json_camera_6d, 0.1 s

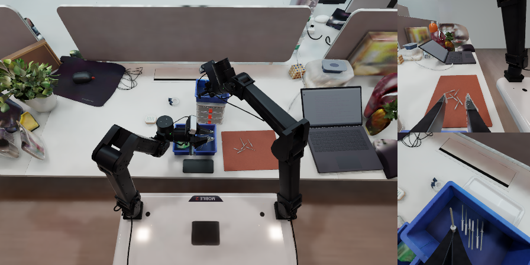R 42 -191 933, -38 -14 91, 84 -47 28, 2. L 48 13 868, 100 1 1, -1 86 -51, 22. Camera 937, 0 -49 -87
{"right": {"position": [0.042, -0.191, 0.933], "rotation": [-0.395, -0.870, -0.294, 0.836, -0.474, 0.277], "gripper": 0.002}, "left": {"position": [0.048, 0.013, 0.868], "rotation": [0.012, -0.506, -0.862, -0.006, 0.862, -0.506], "gripper": 0.022}}

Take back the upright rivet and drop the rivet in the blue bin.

{"right": {"position": [0.042, -0.195, 0.934], "rotation": [-0.384, -0.870, -0.308, 0.843, -0.467, 0.267], "gripper": 0.000}, "left": {"position": [0.048, 0.013, 0.868], "rotation": [0.012, -0.506, -0.862, -0.006, 0.862, -0.506], "gripper": 0.022}}
